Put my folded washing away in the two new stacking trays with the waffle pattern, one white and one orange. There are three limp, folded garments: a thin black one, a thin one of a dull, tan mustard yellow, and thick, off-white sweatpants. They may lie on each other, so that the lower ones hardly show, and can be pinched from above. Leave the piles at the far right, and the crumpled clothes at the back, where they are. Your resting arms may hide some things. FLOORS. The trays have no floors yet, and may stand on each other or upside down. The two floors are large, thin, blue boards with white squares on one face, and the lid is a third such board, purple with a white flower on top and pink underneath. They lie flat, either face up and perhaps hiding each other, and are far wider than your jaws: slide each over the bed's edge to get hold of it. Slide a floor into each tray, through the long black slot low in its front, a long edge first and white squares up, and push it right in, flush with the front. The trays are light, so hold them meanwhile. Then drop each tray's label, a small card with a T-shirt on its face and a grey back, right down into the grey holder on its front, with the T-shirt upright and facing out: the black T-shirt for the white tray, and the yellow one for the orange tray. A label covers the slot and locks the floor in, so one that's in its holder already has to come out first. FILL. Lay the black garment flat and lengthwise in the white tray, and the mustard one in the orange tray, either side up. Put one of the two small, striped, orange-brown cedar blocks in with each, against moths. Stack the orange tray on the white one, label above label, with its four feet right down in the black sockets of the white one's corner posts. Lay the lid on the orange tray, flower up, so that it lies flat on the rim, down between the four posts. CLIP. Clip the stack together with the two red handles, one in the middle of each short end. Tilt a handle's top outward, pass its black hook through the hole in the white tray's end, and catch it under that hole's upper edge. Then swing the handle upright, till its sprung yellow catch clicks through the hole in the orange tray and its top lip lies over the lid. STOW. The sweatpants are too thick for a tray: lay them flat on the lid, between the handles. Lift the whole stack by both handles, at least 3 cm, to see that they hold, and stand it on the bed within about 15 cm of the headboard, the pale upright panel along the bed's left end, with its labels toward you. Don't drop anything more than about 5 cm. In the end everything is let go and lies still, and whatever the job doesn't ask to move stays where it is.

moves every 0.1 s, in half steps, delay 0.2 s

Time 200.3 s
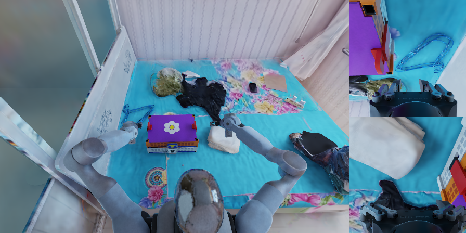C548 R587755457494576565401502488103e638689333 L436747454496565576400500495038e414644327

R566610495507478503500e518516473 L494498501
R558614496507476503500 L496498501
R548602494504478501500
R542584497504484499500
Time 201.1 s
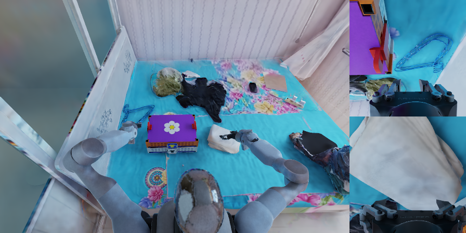C548 R605787457473570566408501461103e643697327 L435746454496564576400501495038e413644327

hold
hold
R498508498
R497514496
R497518494
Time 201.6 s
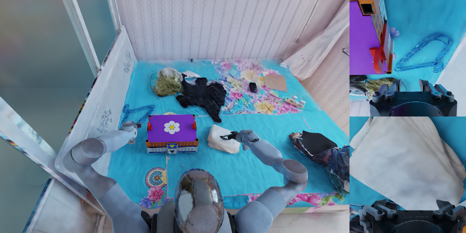C548 R605787457473570566408501461103e643698328 L435746454496564576400501495038e413644327

R497514496
R498514498
R498516500
R500516500
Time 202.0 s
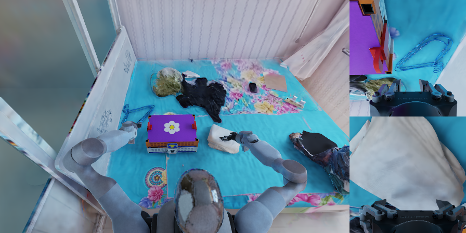C548 R605790456473570566408501461103e642699328 L436746454496564576400501495038e413644327

R500516500
R500516500
R499518496
R499522494
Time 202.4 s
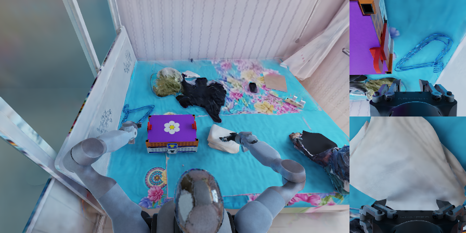C548 R605792457473570566408501461103e642700329 L436746454496564576400501495038e413644327

R499526494
R499526492
R500528490
R500530490
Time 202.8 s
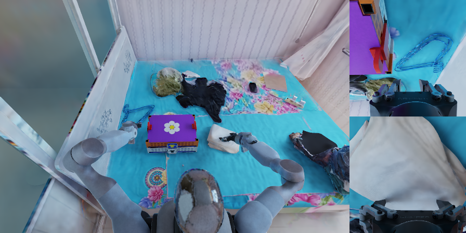C548 R605794458473569567408501461103e641700329 L436746454496564576400501495038e413644327

R500530490
R500534488
R502536486
R500500500500500500500
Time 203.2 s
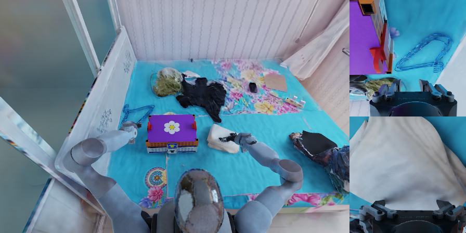C548 R605795459473568568408502461104e641701330 L436746454496564576400501495038e413644327

R500500500
R500500498
hold
R502502498500500500460
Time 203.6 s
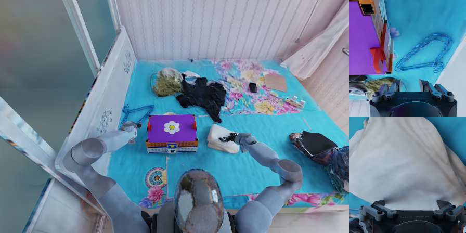C548 R605795459472568568408502461104e641701330 L436746454496564576400501495038e413644327

R500502498500500500460
R502506498500500500460
R510510496498502498460
R513512496498502498460
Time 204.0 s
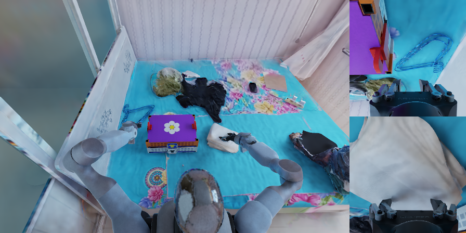C548 R603793459471567568408501460069e641701330 L436746454496564576400501495038e413644327

R512512496497502496460
R512512496497502496460
R511512494
R511512494
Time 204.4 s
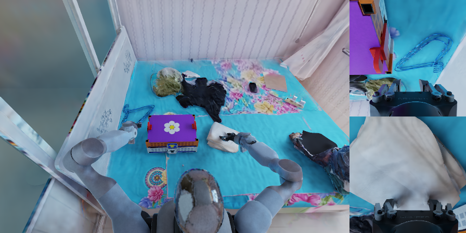C548 R603794459471567568408501460069e640701330 L436746454496564576400501495038e413644327

R511512494
R511512494
R511512494
R511512494
R511512494
R511512494
R516490487
R519470483495502497490
R521454480493504497490
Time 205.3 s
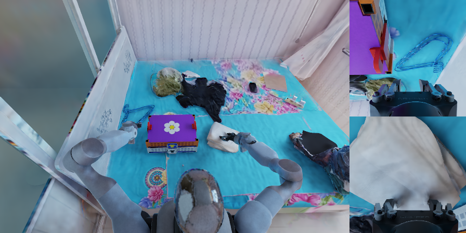C548 R603792459472568568408501460068e641700329 L436746455496564576400501495038e413644327

R512440488496502499460
R504410497500500500460
R495390505502500500460
R494416513506500501460
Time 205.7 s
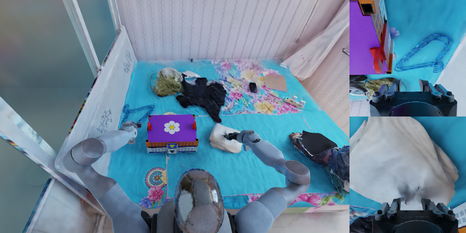C548 R607784454474572564408501462043e644696325 L436746455496564576400501495038e413644327

R492460512506498501460
R496496501
R500494502
R501492504
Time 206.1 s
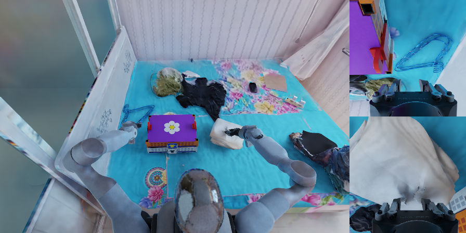C548 R607774455474571565408502461043e646692323 L436746455496564576400501495038e413644327

R501492506
R499492504
R499492504
R499494504
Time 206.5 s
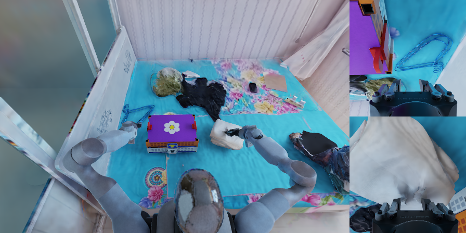C548 R607774455474571565408502461043e646693323 L436746455496564576400501495038e413644327

R500496502
hold
hold
hold
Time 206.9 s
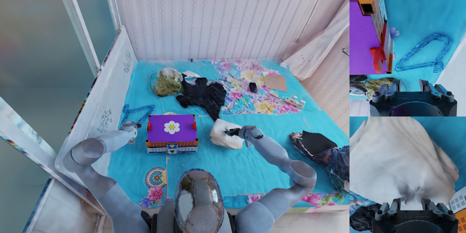C548 R607773455474571566408502462043e646692323 L436746455496564576400501495038e413644327

hold
R490482502
R480466501
R451428500500494502490
R433402497500492502490
R419380501502492502490
R417378502502490502490
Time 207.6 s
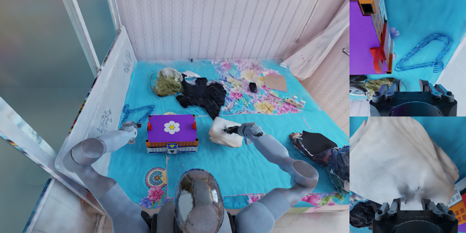C548 R600761455473571565409502460043e645689323 L436746455496564576400501495038e413644327

R413380500500490502490
R417380500500492500490
R411390499502490500490e474442525
R405402500502490500490e468438528
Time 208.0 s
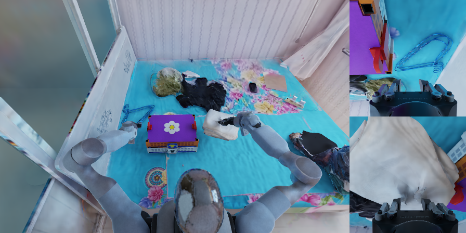C548 R584737455469571563411501455043e643681326 L436746455496564576400501495038e413644327

R400428498500488498490
R392444498500488500490
R384470497498488500490
R376482498500488498490e442456544
